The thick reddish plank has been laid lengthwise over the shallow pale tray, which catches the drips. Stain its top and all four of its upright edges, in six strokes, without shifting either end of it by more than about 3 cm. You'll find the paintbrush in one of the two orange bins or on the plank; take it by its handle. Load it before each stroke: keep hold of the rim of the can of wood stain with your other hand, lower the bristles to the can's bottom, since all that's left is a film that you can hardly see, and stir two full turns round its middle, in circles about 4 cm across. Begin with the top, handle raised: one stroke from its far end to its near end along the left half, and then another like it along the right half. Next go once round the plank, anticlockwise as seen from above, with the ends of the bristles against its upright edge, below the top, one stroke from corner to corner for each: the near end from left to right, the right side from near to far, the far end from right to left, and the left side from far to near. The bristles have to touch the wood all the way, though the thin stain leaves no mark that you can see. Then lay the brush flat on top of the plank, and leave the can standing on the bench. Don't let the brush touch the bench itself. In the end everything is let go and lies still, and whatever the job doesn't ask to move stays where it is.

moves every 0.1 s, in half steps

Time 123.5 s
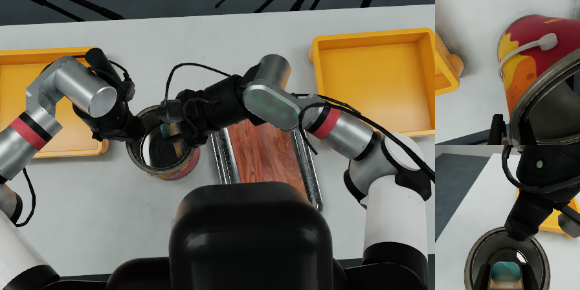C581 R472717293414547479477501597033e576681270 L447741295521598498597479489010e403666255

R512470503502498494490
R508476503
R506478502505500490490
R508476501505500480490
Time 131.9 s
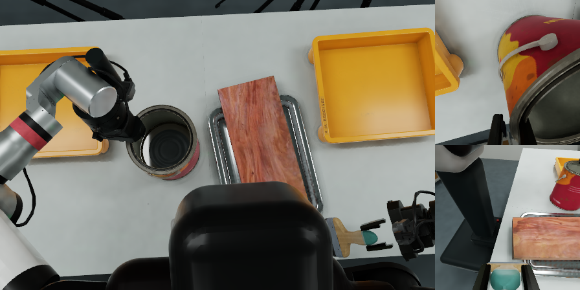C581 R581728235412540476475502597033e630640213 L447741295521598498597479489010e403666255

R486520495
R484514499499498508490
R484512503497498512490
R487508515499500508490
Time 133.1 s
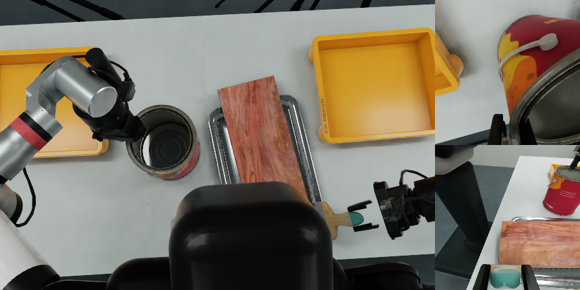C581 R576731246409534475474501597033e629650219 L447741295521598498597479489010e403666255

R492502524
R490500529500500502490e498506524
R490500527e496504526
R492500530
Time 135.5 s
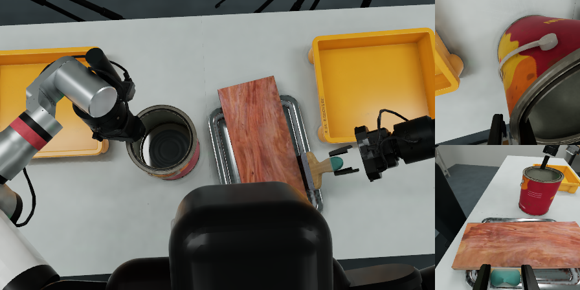C581 R566730278409535478477501597033e623661239 L447741295521598498597479489010e403666255

R488500529
R488498529502502500490
R488500529e493498522
R490500527e490496523
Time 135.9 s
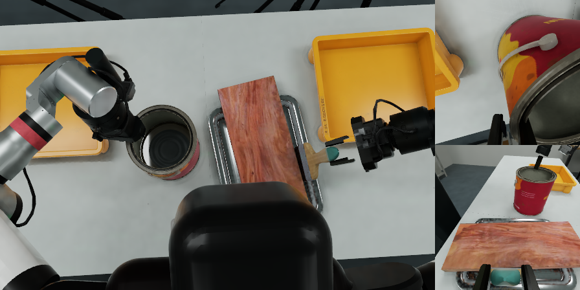C581 R564730283409535480478500598033e621662242 L447741295521598498597479489010e403666255

R490498527502502498490
R490498527
R490500527502502500490
R490500529
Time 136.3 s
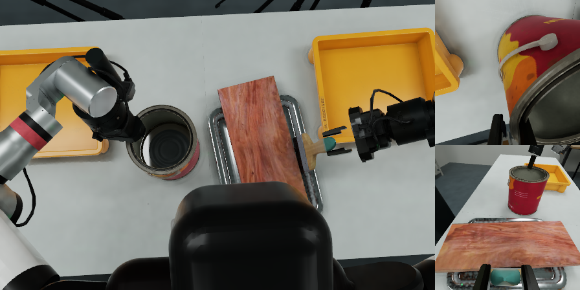C581 R563730289408536482480499598033e619663246 L447741295521598498597479489010e403666255

R490500529502502500490
R488500529502504500490
R490500527
R490500523
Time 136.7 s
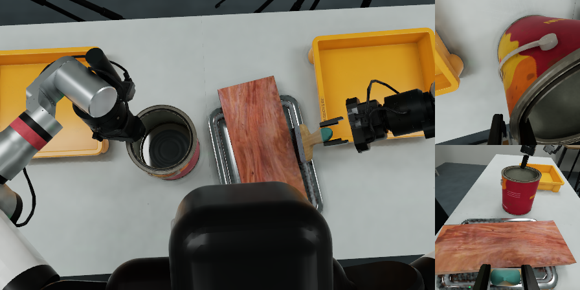C581 R561730294408536484482498598033e617665249 L447741295521598498597479489010e403666255

R490500525502502500490e491496519
R492500528504504500490e491494517
R492498530504504500490
R492500532502504502490
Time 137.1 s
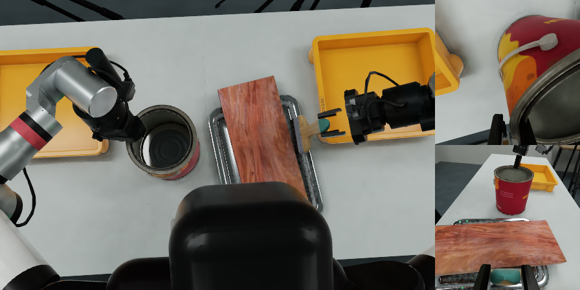C581 R560730300407535487485497599033e615665252 L447741295521598498597479489010e403666255

R490500531502504502490
R492500530502504500490
R493500522
R493500522502504500490
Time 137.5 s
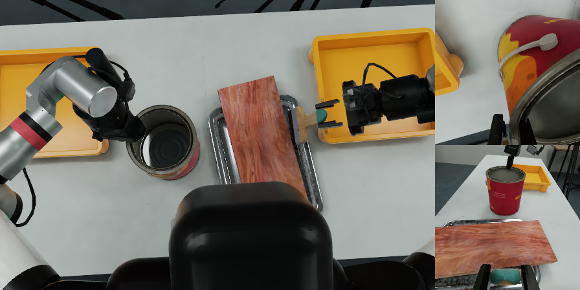C581 R559730305407535490488496599033e612666255 L447741295521598498597479489010e403666255

R494500526502506502490
R494500530502506502490
R492498532504506502490
R492498532504506502490
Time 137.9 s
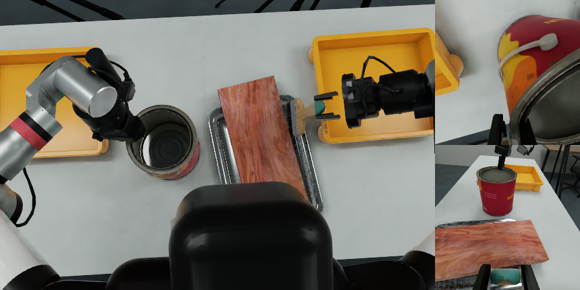C581 R558730311406534495493495600033e609668257 L447741295521598498597479489010e403666255

R492498532504506502490e483498521
R493496522e489494517
R495500520502504502490
R496500528502508502490
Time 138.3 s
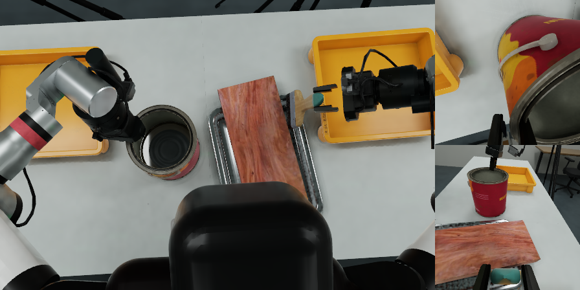C581 R557730315405533499497493600033e607668260 L447741295521598498597479489010e403666255

R494500532502508502490
R492498534504508504490
R492498532504508504490
R492498532502508502490
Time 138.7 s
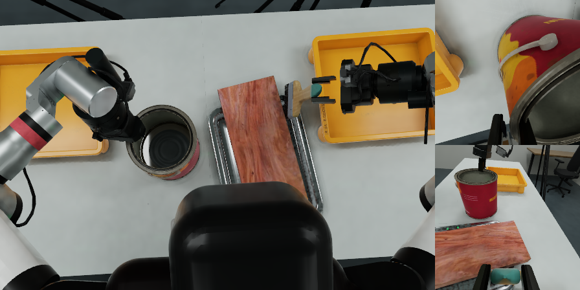C581 R556731321405531506504492600033e603670262 L447741295521598498597479489010e403666255

R495496520
R493496520502506502490
R494498528502510502490
R492500532504512504490
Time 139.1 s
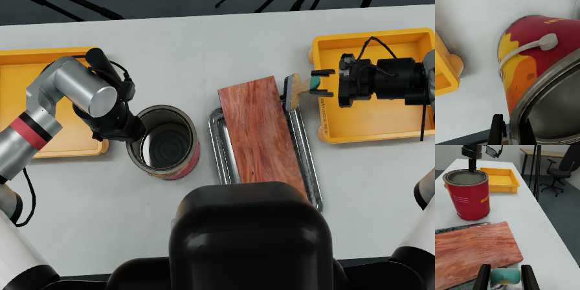C581 R556731326405530512510491599033e602671263 L447741295521598498597479489010e403666255

R492498532504512504490
R492498532502514502490
R494498530502512502490
R494498528502510502490
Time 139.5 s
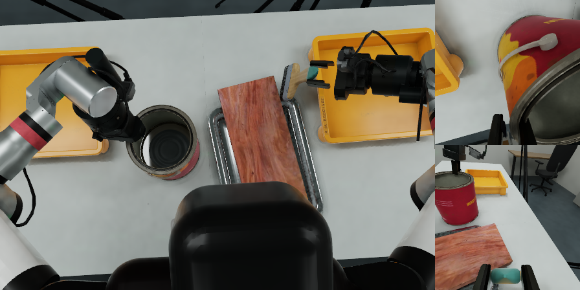C581 R555731332406528521519490598033e601672263 L447741295521598498597479489010e403666255

R492500532502512502490
R490496533502514504490
R490498531502514504490
R492500528502512502490
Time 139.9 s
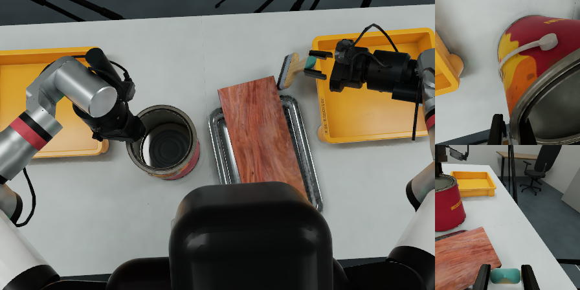C581 R554731339408526530529490595033e600673263 L447741295521598498597479489010e403666255

R490500525502510502490
R493498518502508502490
R503494508502514502490
R516488503502522502490
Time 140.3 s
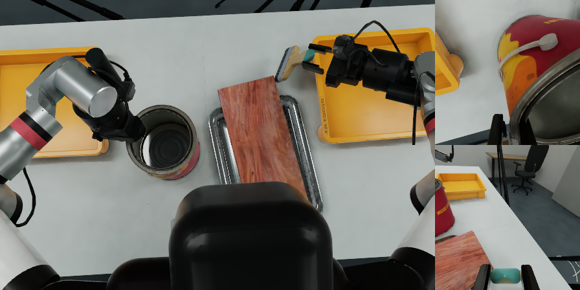C581 R554730342412524540538489592033e603673261 L447741295521598498597479489010e403666255

R514480495502516502490
R505474492502508502490
R500470496502506502490
R502470496500506500490
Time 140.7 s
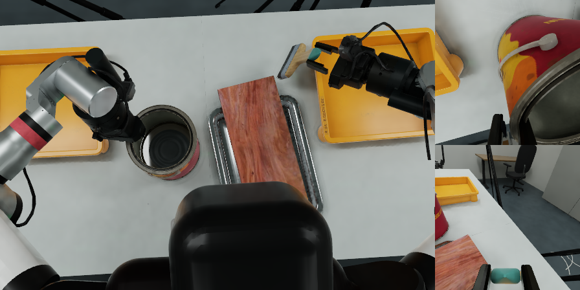C581 R556725342415523547545489588033e611669254 L447741295521598498597479489010e403666255

R502470496500506500490e527470484
R500472496502506500490
R498488494
R498498496
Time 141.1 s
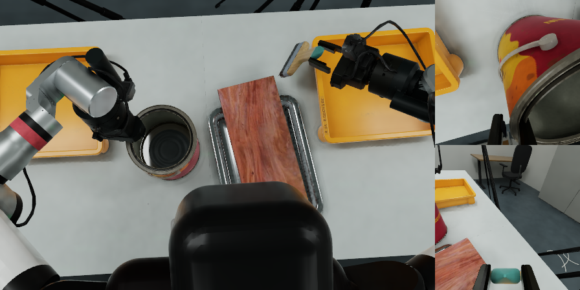C581 R556721341416523550548488587033e615665252 L447741295521598498597479489010e403666255

hold
hold
R488494501500498502490e498500504
R460484499498494504490e493500512
R420468497495486508490e484498525
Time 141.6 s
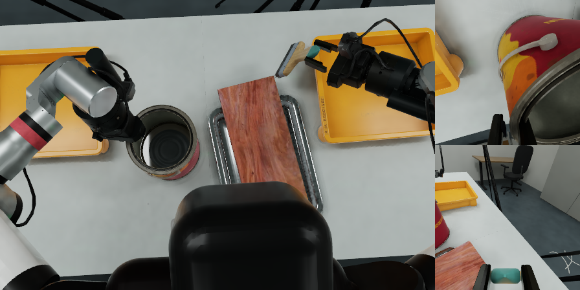C581 R551719341415522547546491588033e613665253 L447741295521598498597479489010e403666255

R382450490495478510490e475494538
R355434482493470512490e467490548
R338422469493466510490e458486555
R329412455494462506490e454476557
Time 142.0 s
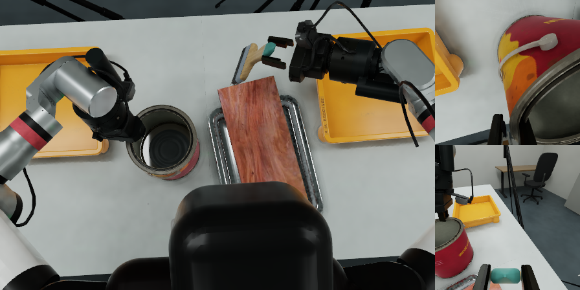C581 R522706336406518528528500596033e607663262 L447741295521598498597479489010e403666255

R328408439494460502490e448468561
R333408423496458496490e442460560
R346414410499460490490e440454556
R362422401501462486490e439446550
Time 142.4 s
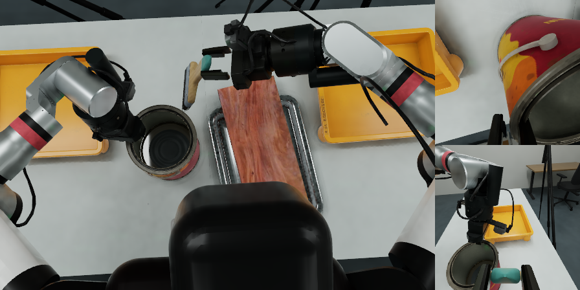C581 R490689320403523500501505600033e595655274 L447741295521598498597479489010e403666255

R382432398505464484490e439440544
R404446401507470480490e441440536
R422458409507474478490e446442529
R441470420509478481490e453446521
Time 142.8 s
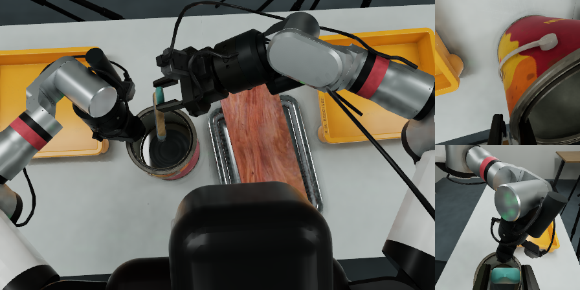C581 R472679300409537482482504598033e584644281 L447741295521598498597479489010e403666255

R458480435509484485490e463452514
R471486452509490489490e473464508
R484492473507494492490e484478505
R493496489e492492501
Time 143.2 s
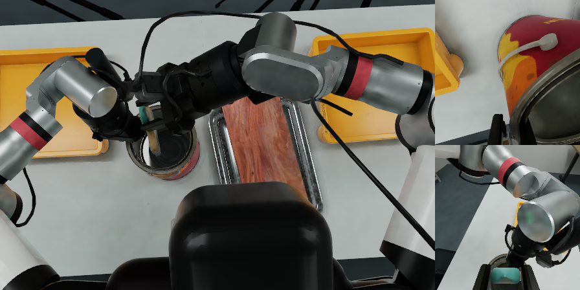C581 R467676292413544478476501597033e579637282 L447741295521598498597479489010e403666255

hold
hold
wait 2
R498512500
R500524500
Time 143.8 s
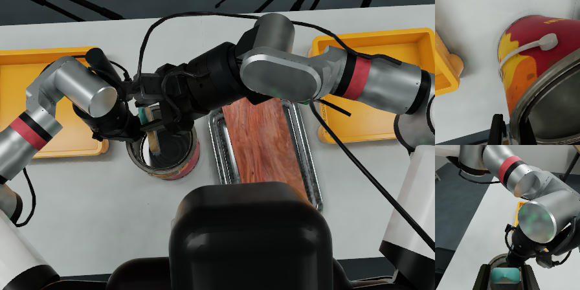C581 R466677292413544478476501597033e579638282 L447741295521598498597479489010e403666255

R502532500
R500534498
R500532498
R502534498
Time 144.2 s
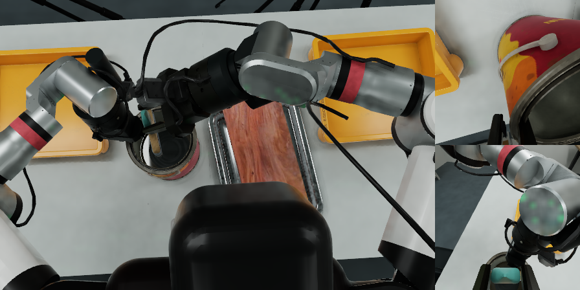C581 R466683292413544478476501597033e579641282 L447741295521598498597479489010e403666255

R500534498
R500532498
R500530500
R502532502
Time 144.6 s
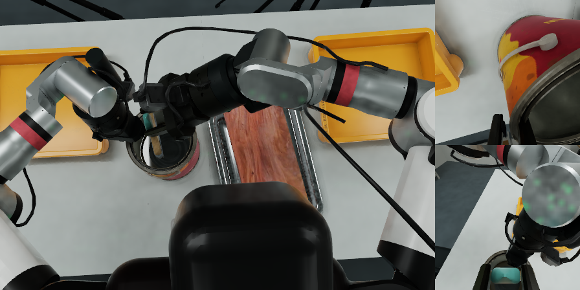C581 R466689292413544478476501597033e579644282 L447741295521598498597479489010e403666255

R502532500
R502534500
R500532500
R502534500
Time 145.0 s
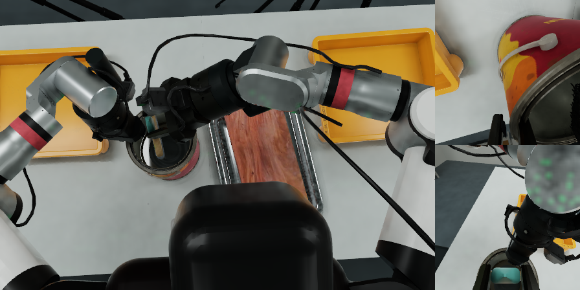C581 R466695292413544478476501597033e578647282 L447741295521598498597479489010e403666255

R502532500
R502522500
R500522500
R500528502
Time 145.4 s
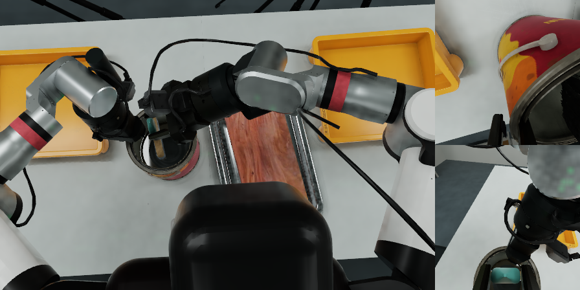C581 R466700292413544478476501597033e578650282 L447741295521598498597479489010e403666255

R502534500
R502534500
R500532500
R500534500
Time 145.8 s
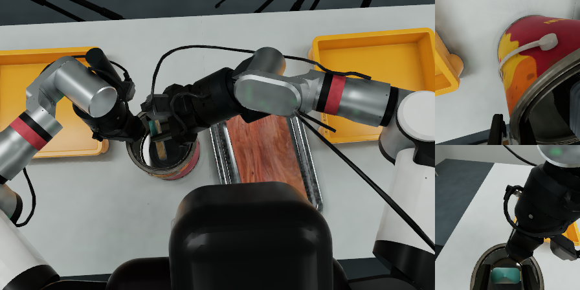C581 R466706292413544478476501597033e577653282 L447741295521598498597479489010e403666255

R500532500
R502522498
R502522498
R502528500
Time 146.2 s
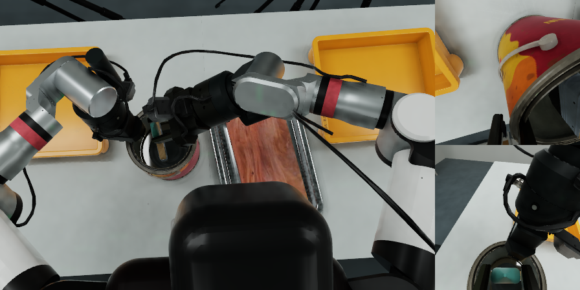C581 R466710292413544478476501597033e577656281 L447741295521598498597479489010e403666255

R502534500
R500534500
R500534498
R502534498
